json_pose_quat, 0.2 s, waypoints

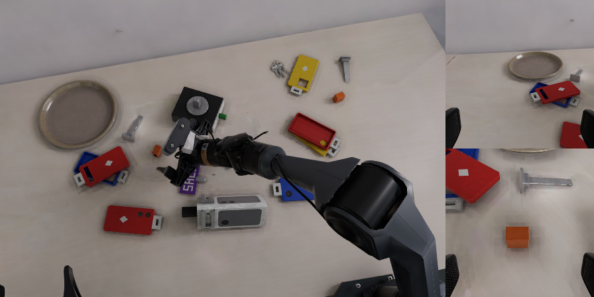R 424 70 52, 43 64 -64, 83 -56 0, 98. L 179 316 192, 97 8 -23, 5 -99 -10, 100. Camera 116 11 764, 37 -8 -92, -21 -98 0
{"right": {"position": [0.424, 0.070, 0.052], "rotation": [0.199, -0.800, -0.423, -0.375], "gripper": 0.098}, "left": {"position": [0.179, 0.316, 0.192], "rotation": [0.058, -0.784, 0.011, -0.618], "gripper": 0.100}}

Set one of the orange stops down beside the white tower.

{"right": {"position": [0.422, 0.070, 0.049], "rotation": [0.198, -0.800, -0.427, -0.372], "gripper": 0.100}}
